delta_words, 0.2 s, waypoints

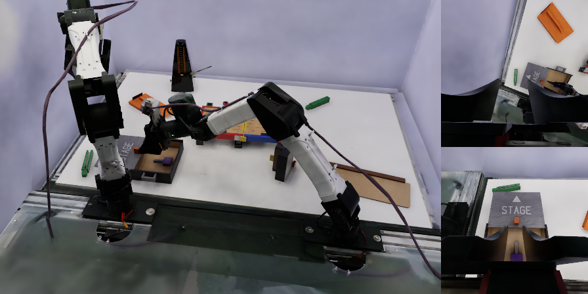R -237 790 971, -93 34 13, 14 0 99, 34. L -382 574 1030, -24 76 61, 97 20 14, 66. Camera 863, 0 63 77, 100 0 0

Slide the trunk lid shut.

R open 1 L right 28 up 15 away 39 tipaway 5 cw 4 tipright 3 open 1
